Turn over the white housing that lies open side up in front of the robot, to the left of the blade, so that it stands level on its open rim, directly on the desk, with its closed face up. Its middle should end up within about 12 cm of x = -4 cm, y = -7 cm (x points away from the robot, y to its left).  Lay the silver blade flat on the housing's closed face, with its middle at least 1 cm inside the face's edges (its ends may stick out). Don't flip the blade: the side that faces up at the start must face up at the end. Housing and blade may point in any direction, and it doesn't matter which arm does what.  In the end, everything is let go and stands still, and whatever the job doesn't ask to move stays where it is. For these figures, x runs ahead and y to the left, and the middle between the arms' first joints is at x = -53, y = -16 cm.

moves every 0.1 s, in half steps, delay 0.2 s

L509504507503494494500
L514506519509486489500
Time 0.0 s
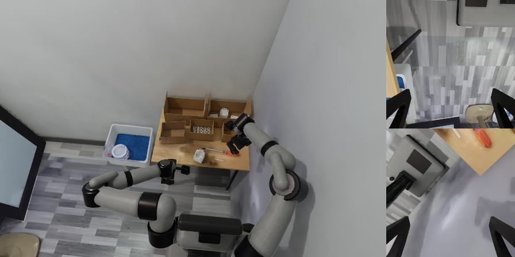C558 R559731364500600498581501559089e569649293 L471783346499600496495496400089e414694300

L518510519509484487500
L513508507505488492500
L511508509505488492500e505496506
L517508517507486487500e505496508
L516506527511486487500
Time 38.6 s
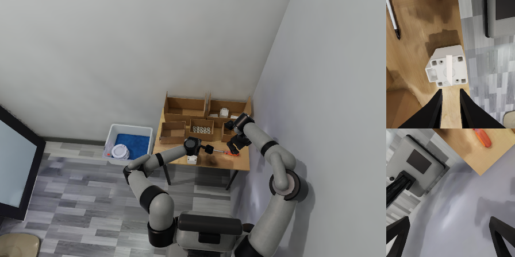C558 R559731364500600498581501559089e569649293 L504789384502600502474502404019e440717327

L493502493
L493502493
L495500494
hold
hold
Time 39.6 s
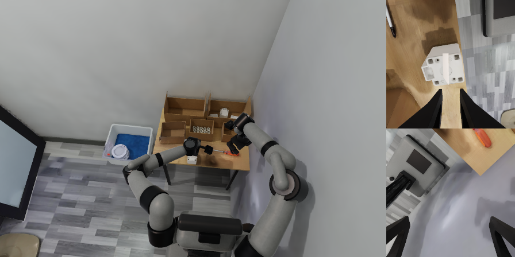C558 R559731364500600498581501559089e569649293 L504789383501600501474501403019e440717327

hold
hold
hold
hold
hold
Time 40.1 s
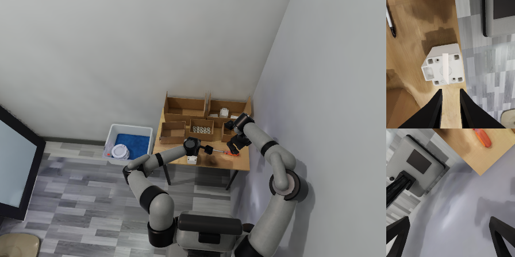C558 R559731364500600498581501559089e569649293 L504789383501600501474501403019e440717327

hold
hold
hold
hold
hold
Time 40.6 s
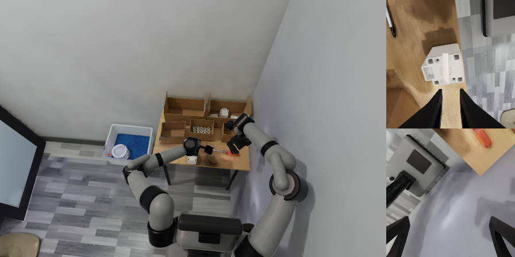C558 R559731364500600498581501559089e569649293 L504789383501600501474501403019e440717327

done
